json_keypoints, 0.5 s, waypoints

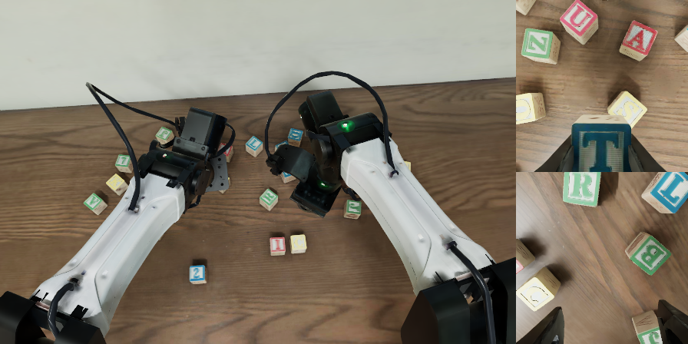R 436 -125 105, 9 11 -99, 84 -54 2, 56. L 499 80 105, 47 2 -88, 4 -100 0, 30. Camera 168 -15 749, 45 -2 -89, -7 -100 -1
{"right": {"points": [424.9, -138.7, 223.9, 404.1, -104.2, 104.6, 468.2, -145.8, 105.9]}, "left": {"points": [442.3, 78.0, 210.9, 499.7, 55.6, 104.9, 497.9, 105.3, 105.1]}}

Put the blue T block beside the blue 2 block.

{"right": {"points": [511.2, -237.0, 219.3, 561.1, -200.1, 109.6, 557.4, -277.4, 109.2]}, "left": {"points": [344.2, 39.3, 216.7, 404.9, 23.5, 112.9, 404.1, 58.2, 113.0]}}
